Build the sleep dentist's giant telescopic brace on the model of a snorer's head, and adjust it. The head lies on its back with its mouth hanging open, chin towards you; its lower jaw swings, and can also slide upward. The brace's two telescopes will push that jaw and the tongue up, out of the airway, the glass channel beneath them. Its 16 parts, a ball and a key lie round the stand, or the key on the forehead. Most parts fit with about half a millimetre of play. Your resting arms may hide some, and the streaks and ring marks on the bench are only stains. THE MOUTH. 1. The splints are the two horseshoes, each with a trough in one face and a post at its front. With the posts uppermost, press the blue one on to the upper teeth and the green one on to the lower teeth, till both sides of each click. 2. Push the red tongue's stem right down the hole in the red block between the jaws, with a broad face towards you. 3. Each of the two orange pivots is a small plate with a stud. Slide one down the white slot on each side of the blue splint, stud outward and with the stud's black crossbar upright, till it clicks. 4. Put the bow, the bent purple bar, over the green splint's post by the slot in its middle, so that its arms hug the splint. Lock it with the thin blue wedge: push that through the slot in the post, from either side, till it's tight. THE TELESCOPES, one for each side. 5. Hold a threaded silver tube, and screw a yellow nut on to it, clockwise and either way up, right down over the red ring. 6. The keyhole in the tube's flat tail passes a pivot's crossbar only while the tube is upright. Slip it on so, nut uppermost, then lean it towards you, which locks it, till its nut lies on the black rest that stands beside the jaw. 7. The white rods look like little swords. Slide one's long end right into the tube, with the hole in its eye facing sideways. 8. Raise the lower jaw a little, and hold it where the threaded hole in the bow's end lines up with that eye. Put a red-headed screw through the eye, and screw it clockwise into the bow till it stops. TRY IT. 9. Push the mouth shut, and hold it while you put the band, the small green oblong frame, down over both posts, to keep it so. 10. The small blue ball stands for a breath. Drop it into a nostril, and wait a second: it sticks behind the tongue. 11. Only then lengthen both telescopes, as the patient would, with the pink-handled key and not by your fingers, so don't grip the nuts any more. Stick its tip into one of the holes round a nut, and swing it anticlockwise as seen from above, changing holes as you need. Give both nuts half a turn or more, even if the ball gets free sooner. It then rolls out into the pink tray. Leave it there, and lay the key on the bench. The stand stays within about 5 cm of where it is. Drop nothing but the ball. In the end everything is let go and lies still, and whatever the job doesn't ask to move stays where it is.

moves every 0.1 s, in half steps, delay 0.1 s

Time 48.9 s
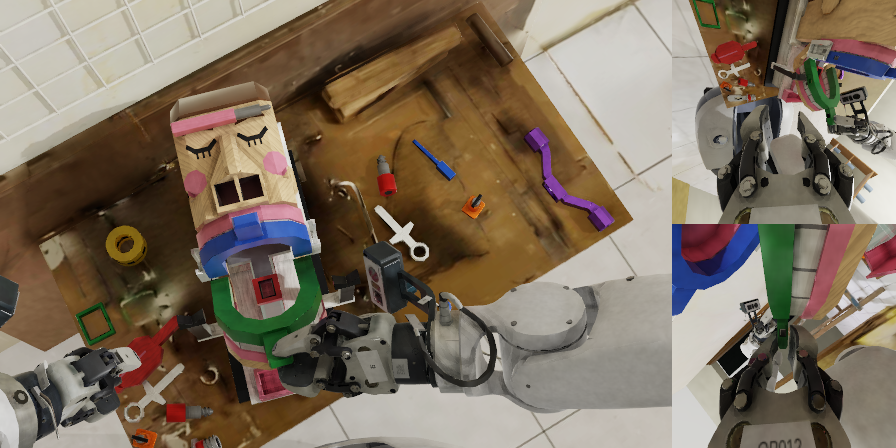C575 R484717276403525500519573434013e610654274 L449718274540585534570448549035e386637189

R498490510494500497490
R497486514494502499490
R496488511
R497492506
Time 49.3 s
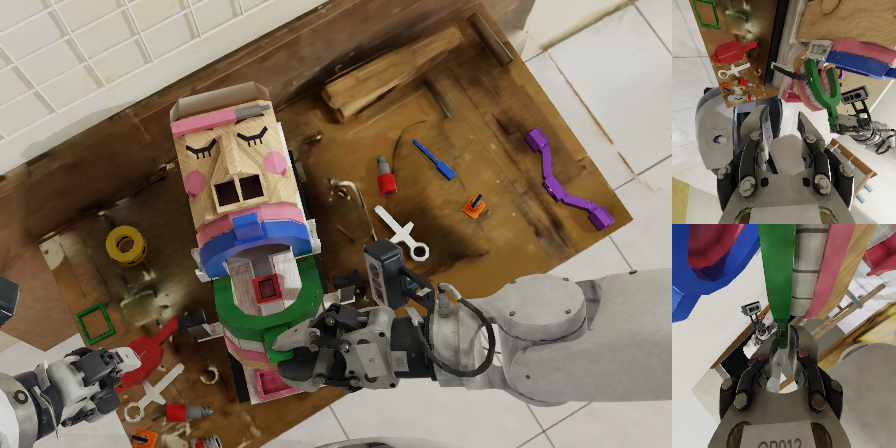C575 R484716277404527500520570431013e610653275 L449718274540585534570448549035e386637189

R497494504
R497494504
R497494504
R497494504
R497494504
R497494504
hold
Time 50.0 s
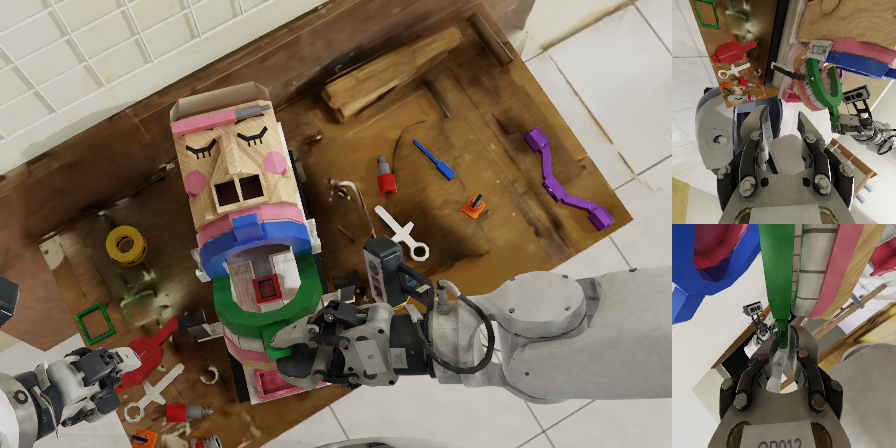C575 R484715278404527500520570431013e610653275 L449718274540585534570448549035e386637189

hold
hold
R501502494502500502490
R504504491505500505490
R504506491
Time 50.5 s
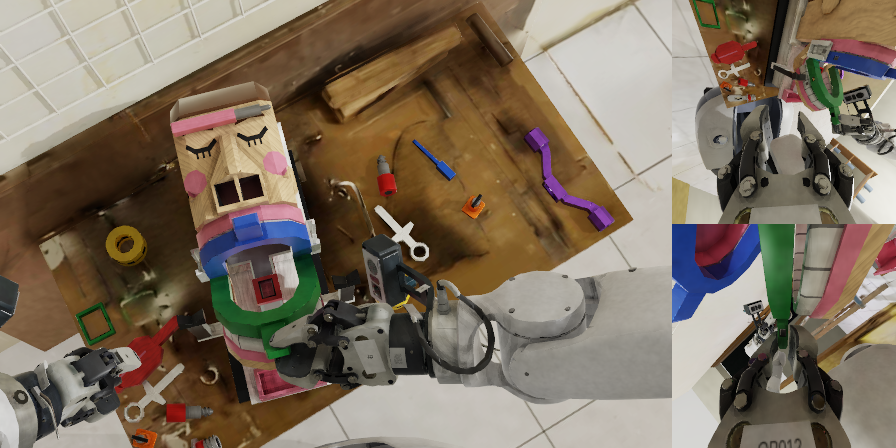C575 R484715278403526500519571432013e610654275 L449718274540585534570448549035e386637189

R504508489
R501508494
R499508496
R500506500
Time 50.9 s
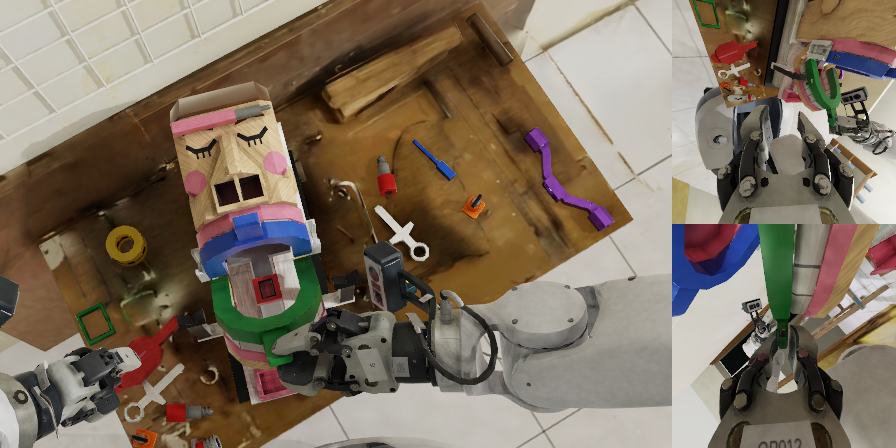C575 R484716276403525500518572433013e610654274 L449718274540585534570448549035e386637189

R502506502
R504504501
R505502497
R505504495
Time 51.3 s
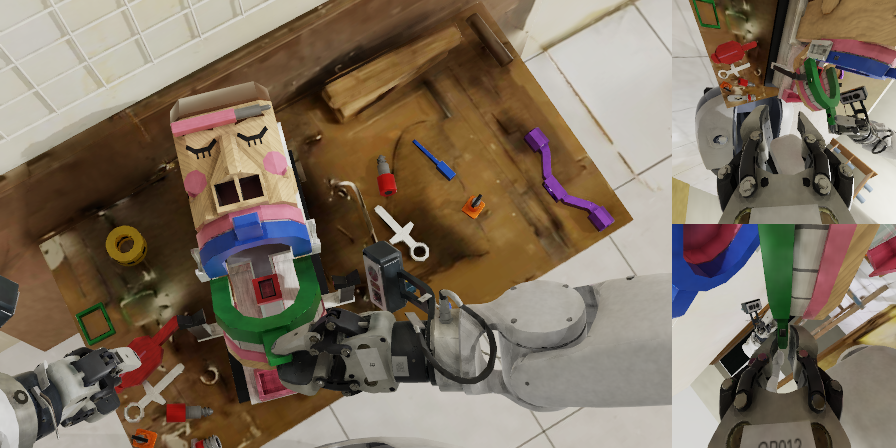C575 R484716276403524500518572433013e610655274 L449718274540585534570448549035e386637189

R501504494
R501506496
R501506496
R501506496
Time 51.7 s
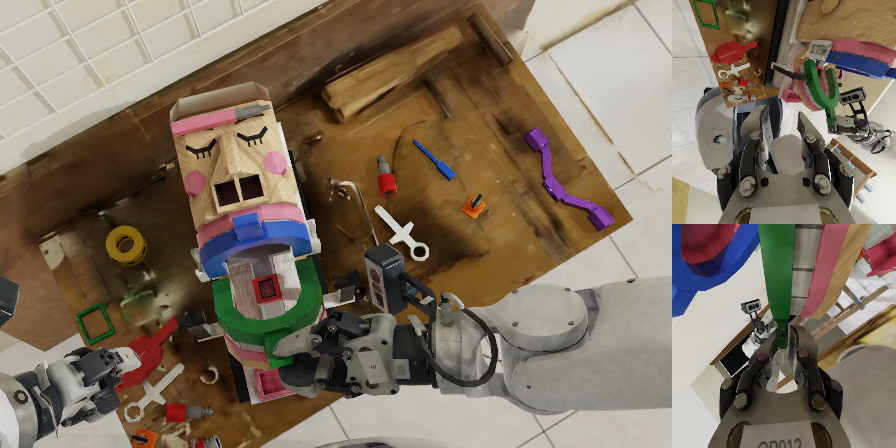C575 R484717276403524501518572433013e610655274 L449718274540585534570448549035e386637189

R501506496
R503506496
R503506496
R501506496
R501506496
R503504496
R503504496
R503506496
R501506496
R503504496
R503504496
R503506496
R501504496
hold
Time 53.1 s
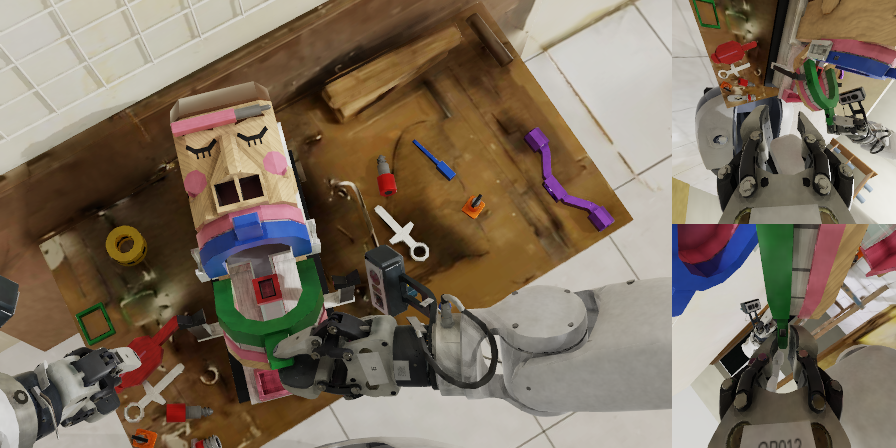C575 R484717276403524500518572433013e610655274 L449718274540585534570448549035e386637189

hold
R503506494492500499490
R503508492484498497490
R503508492488498498490
R501506494
hold
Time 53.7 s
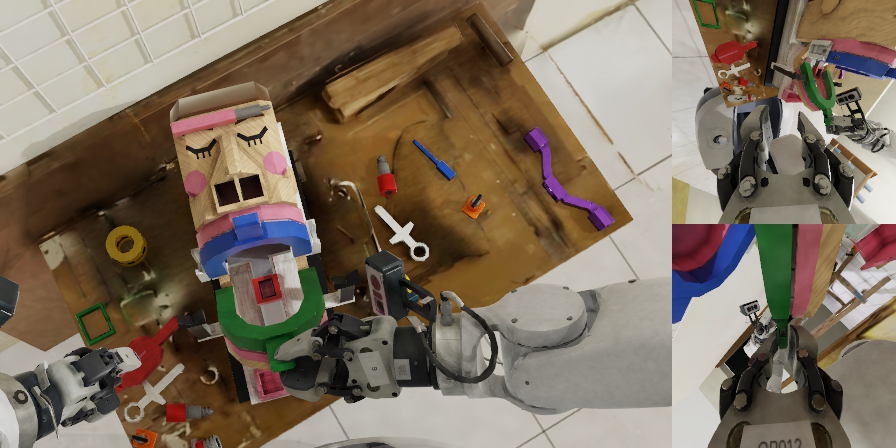C575 R485718275403525498519567428013e610655274 L449718274540585534570448549035e386637189

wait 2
R500502498496498497490
R500500500491498496490
R500500500492498497490
hold
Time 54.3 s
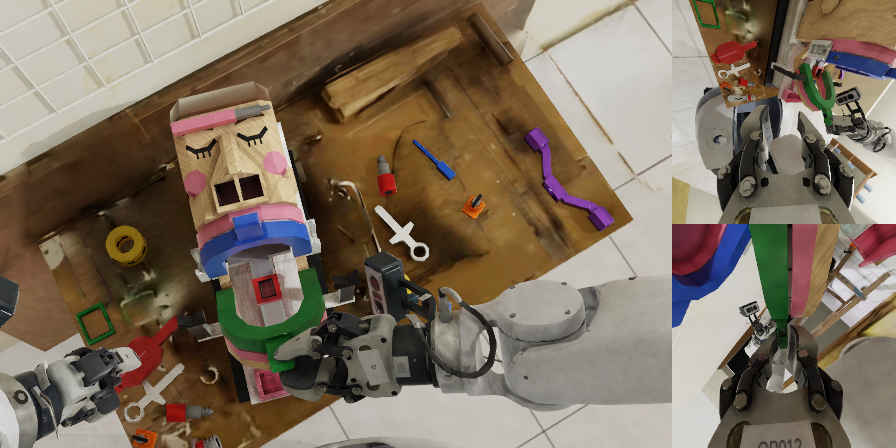C575 R485718275404526497520565426013e610655274 L449718274540585534570448549035e386637189

hold
hold
R500502498500500500514
R500502498500500500514
R500500500500500500511
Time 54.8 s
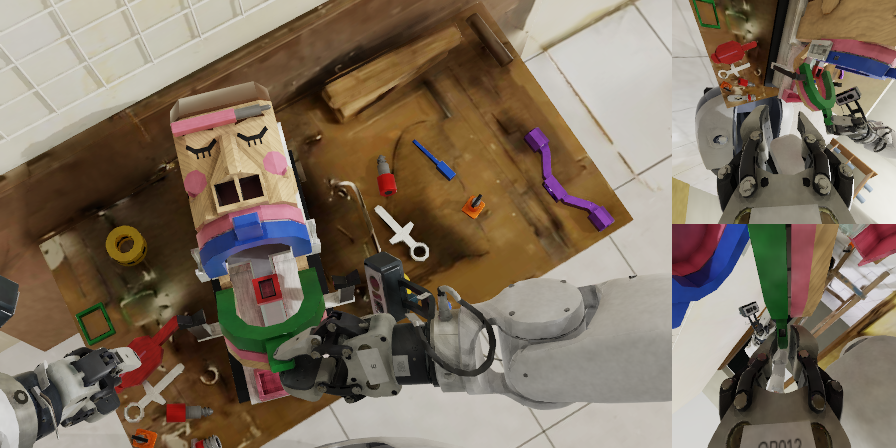C575 R485718274404527496521564426018e610655274 L449718274540585534570448549035e386637189

R502500502
hold
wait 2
R514496503
R526494503
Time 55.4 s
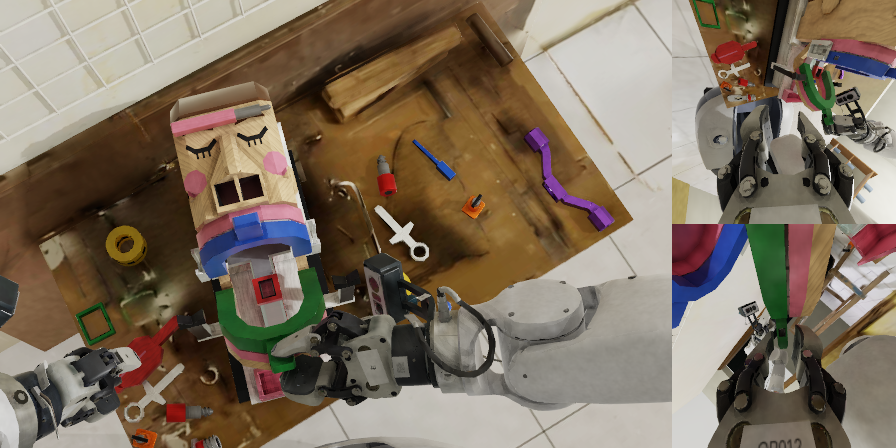C575 R485718274404526496520564426025e610654274 L449718274540585534570448549035e386637189

R528494501
R522494500
R516494501
R514496501
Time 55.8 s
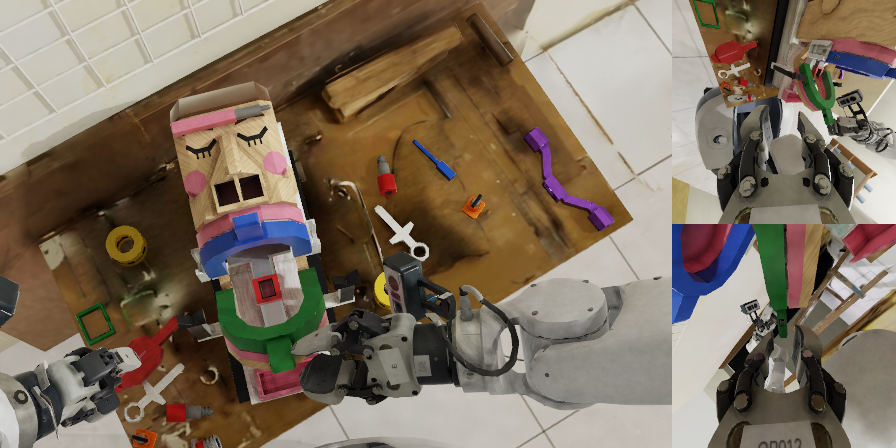C575 R490717275404527496520564426025e614652272 L449718274540585534570448549035e386637189

R514496501
R516496501
R514496501
R508498501
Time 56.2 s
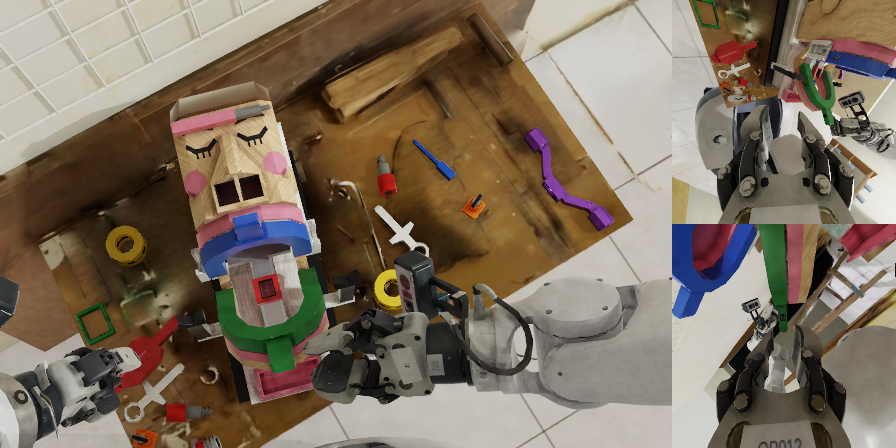C575 R493716275404527496520564426025e616651271 L449718274540585534570448549035e386637189

hold
hold
hold
R525502517509496496500 L498510502496490499523
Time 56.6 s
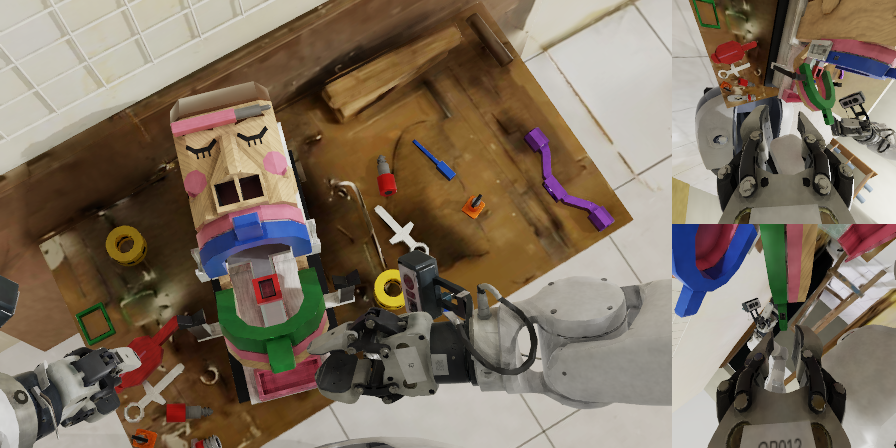C575 R493716275404527496520564426025e617649270 L449718274540585534570448549035e386638189

R551502532520490493500 L495518503492480501523
R559502545521492494500 L497522504490478500515
R561504546521492494500 L499522506492478499500
R563506544524490492500 L497524506492476499500
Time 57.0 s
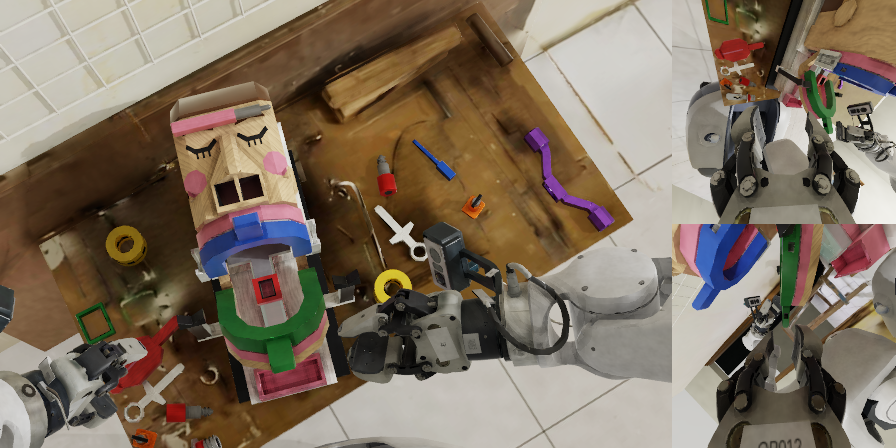C575 R502716280405530493527571436025e621646269 L449721275536587534563451560057e387641189

R561506546522492492500 L497524504492478501500
R559504545521492494500 L497524506492478501500
R561504546522490492500e520488477 L497524506490476498500
R561504546522492492500e518492477 L497524504490476498500
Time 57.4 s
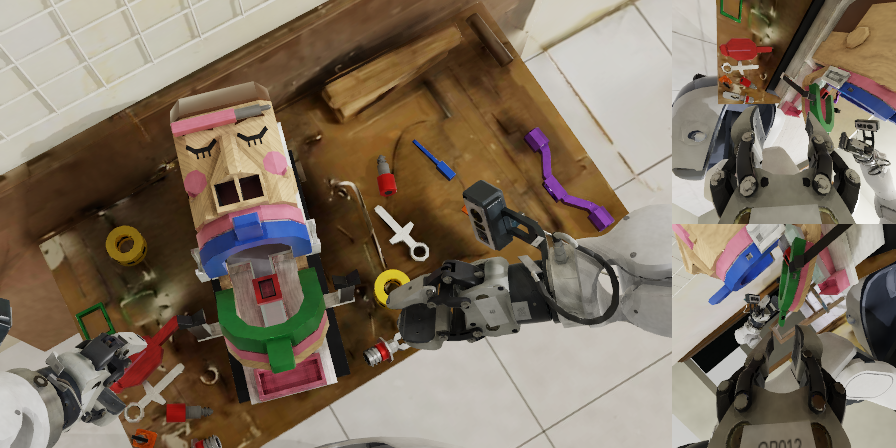C575 R514717288407536491536579450025e625641266 L448726276530589534552455572058e390646189

R535500531513498496500 L497526506490474498500e513524508
R510500512 L497532508488468500500e516528511
L493536507487468502500
L499534506488468500500
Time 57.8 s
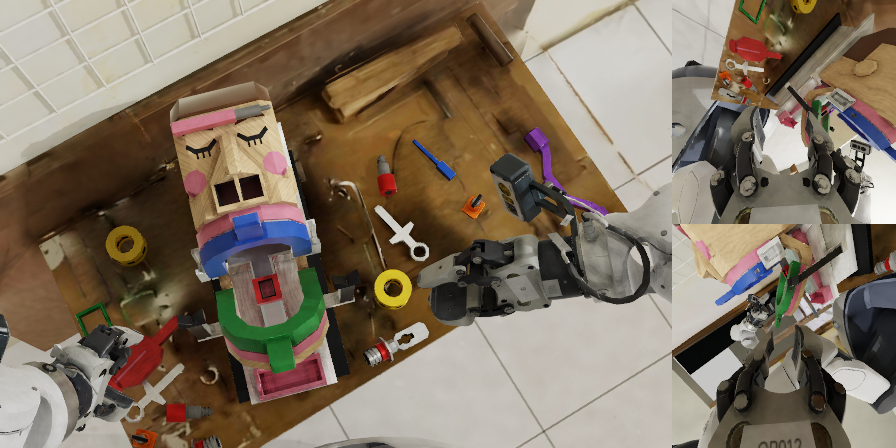C575 R520717292409540492539581457025e627640264 L447733277522592533533461586058e395654191

L495536505486466497500
L497536508486464497500e528534511
L493536507488464500500e523526517
L494534509487468502500
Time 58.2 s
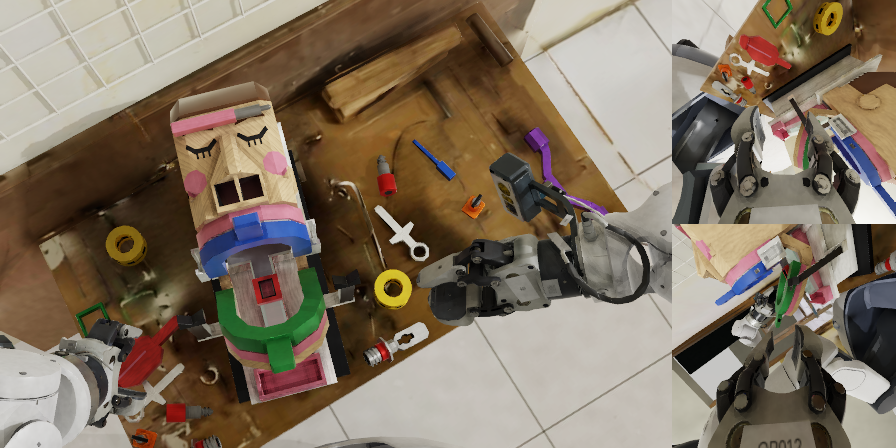C575 R520717292409540492539581457025e627640264 L445740278515595529509470595058e401662192

L497534508488468500500
L497534508488466498500
L495536507486464497500e520516526
L495536507486464497500e512508533
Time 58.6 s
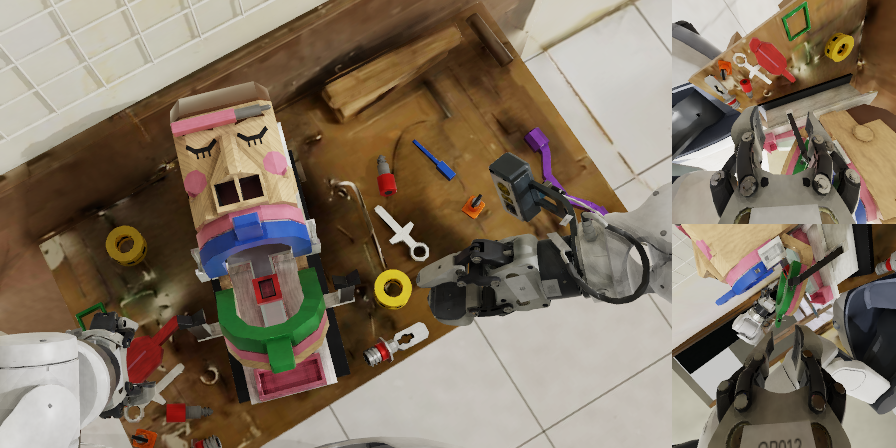C575 R520717292409540492539581457025e627640264 L445746279510597523489478597058e408668194

L490534510487468502500
L497534508487468502500
L499534508488466500500
L496532509488466498500e523512531
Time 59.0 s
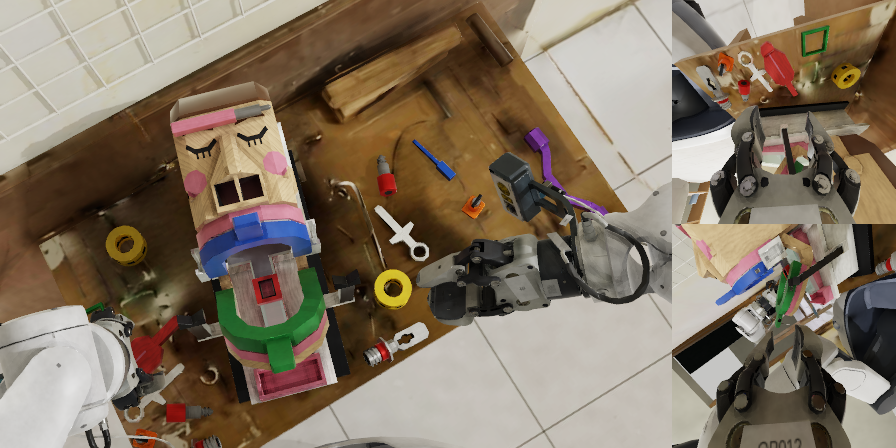C575 R520717292409540492539581457025e627640264 L444754280504599515463488592058e413671200

L494534509488466500500e521510532
L490534510487468502500
L499522504492480499500
L495516505494482499500
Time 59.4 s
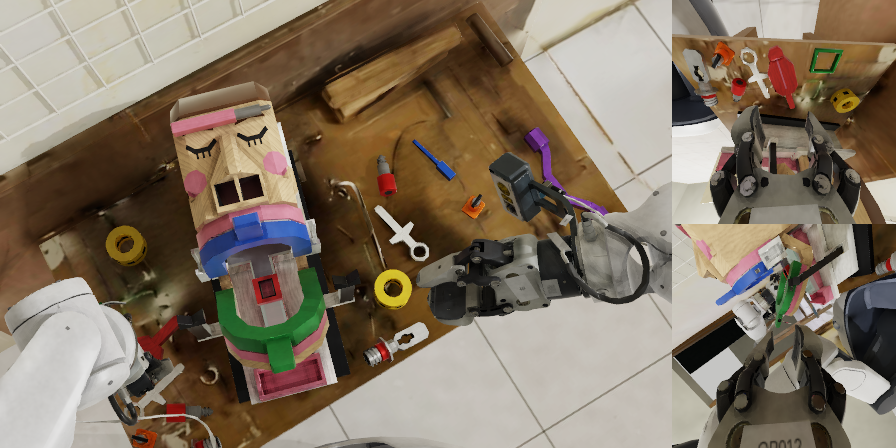C575 R520717292409540492539581457025e627640264 L444760282503600509446494584058e418674205

L495518507492478501500
L497520508492478501500
L499512506496488499500
L497508504496490499500
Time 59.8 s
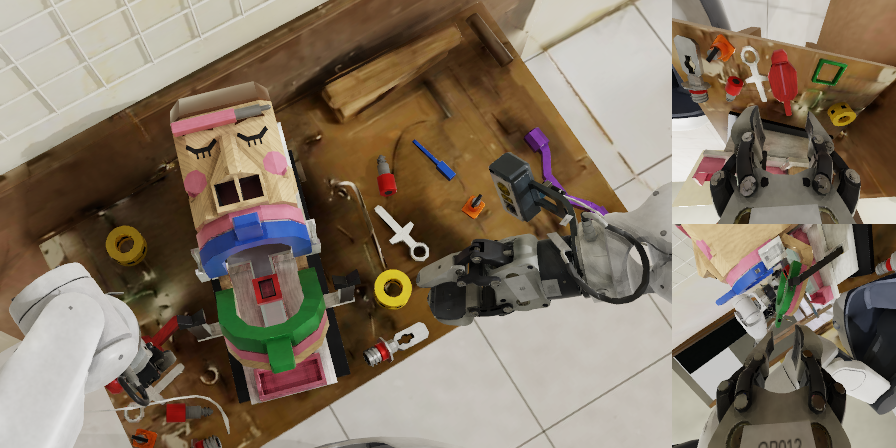C575 R520717292409540492539581457025e627640264 L443763282501600504435498576058e421675208

L497510504496488499500
L497512506496486499500
L497512504494486499500
L497512504494486499500
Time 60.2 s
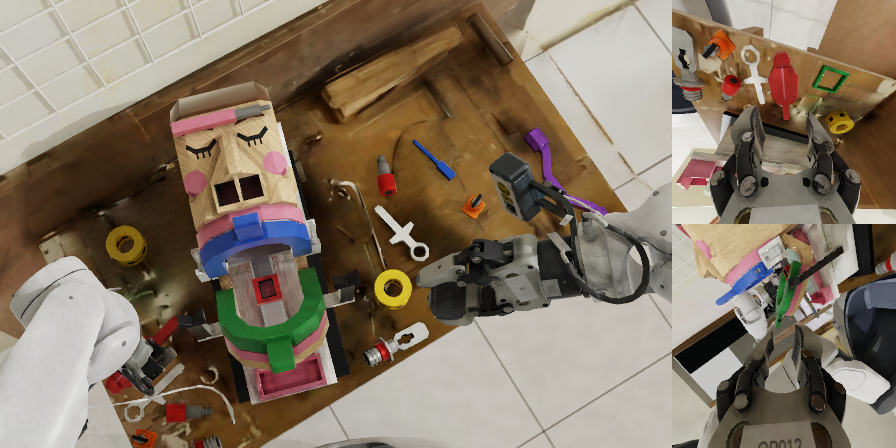C575 R520717292409540492539581457025e627640264 L443766283502600501429500571058e424676210

L497508504498490500500
hold
hold
hold
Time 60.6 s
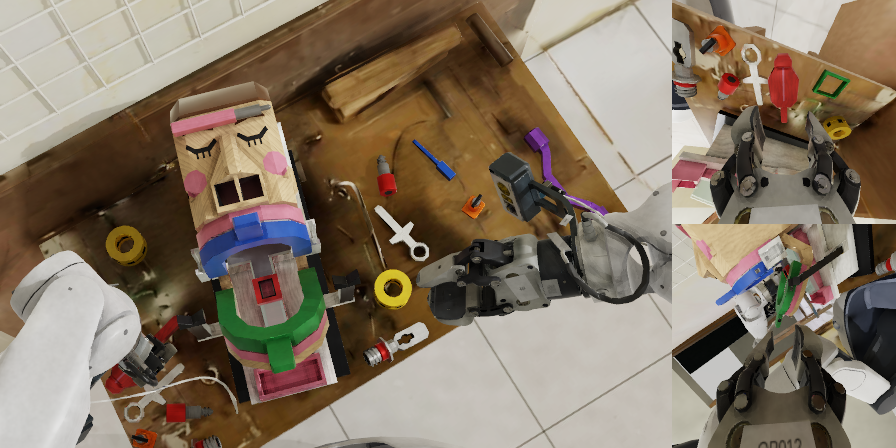C575 R520717293409540492539581457025e627640264 L442767283502600500425502567058e425676212

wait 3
L499518496500502500500
L497532493
L496534489
L497522493498504502500
L498518498
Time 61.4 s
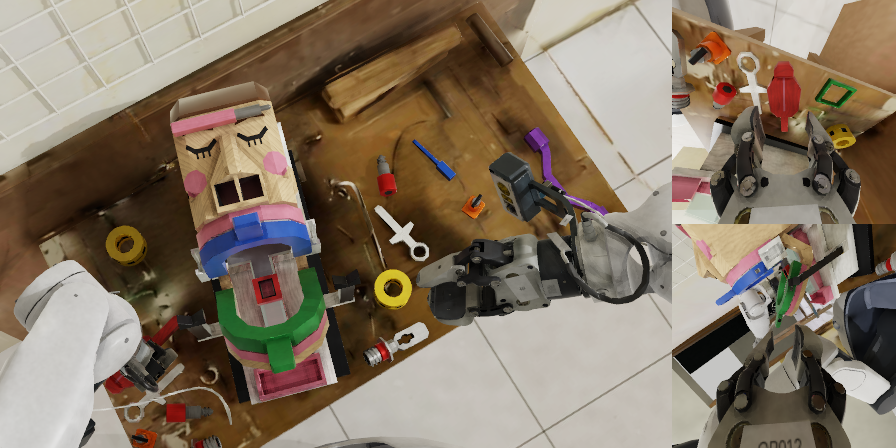C575 R520717293409540492539581457025e627640264 L442772282502600500426502567058e426676212

L500516500
L500516498
L500514500
L502514500
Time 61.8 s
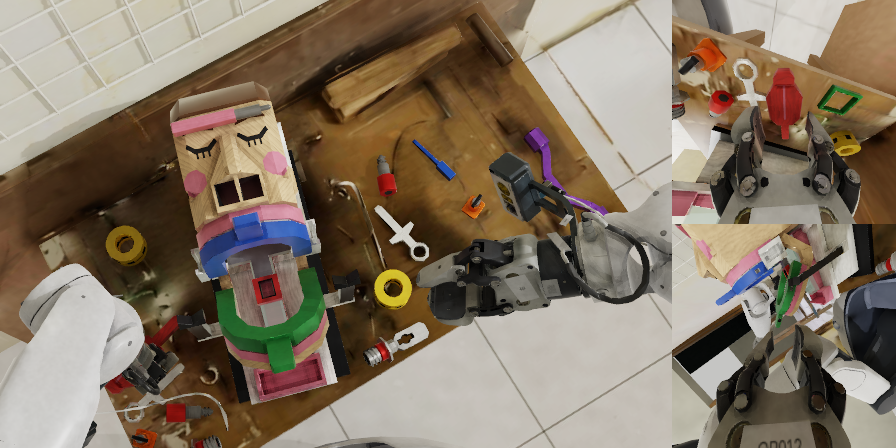C575 R520717293409540492539581457025e627640264 L441776282501600499426502568058e427676214

L500512500
L500512500
L500506502
hold
